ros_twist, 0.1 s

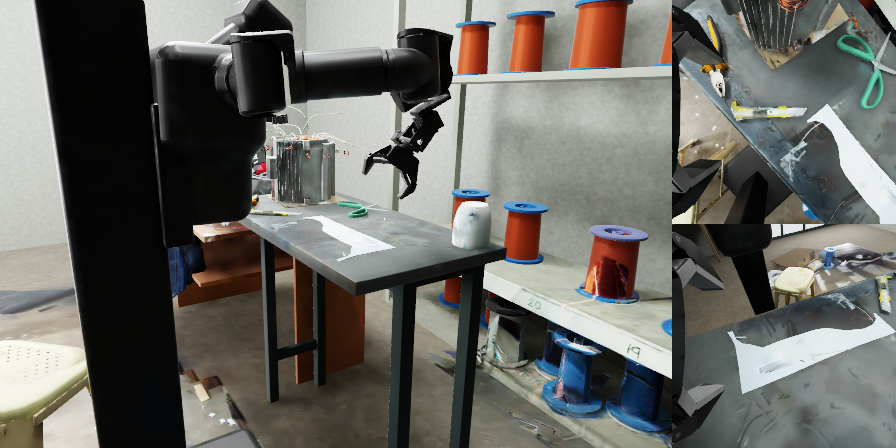R 373 -88 149, -52 22 -83, 76 -33 -56, 106. L 237 390 153, 12 -11 -99, -67 -74 0, 106. Camera -347 -1065 388, 50 83 -26, 86 -52 0

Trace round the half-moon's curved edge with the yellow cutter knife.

finished: true
